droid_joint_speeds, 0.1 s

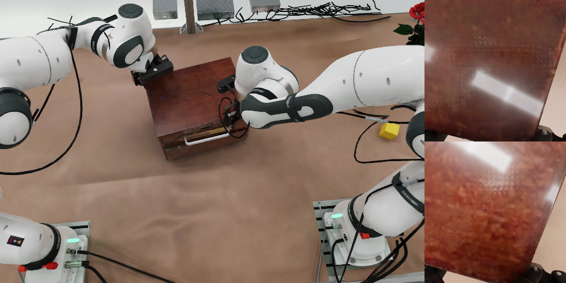R joints 33 3 12 -134 -1 138 18, 360 -162 162, 0 1 -100, 46 -89 -1, 88. L joints -17 29 -18 -98 12 128 114, 563 151 164, 0 -2 -100, -43 90 -2, 88. Camera -146 -16 1102, 42 -3 -91, -9 -100 -1

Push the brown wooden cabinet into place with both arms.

[0.10, -0.07, 0.07, -0.04, 0.08, 0.04, 0.47, 0.00, 0.01, 0.08, -0.03, 0.09, 0.05, -0.04, 0.15, 0.00]
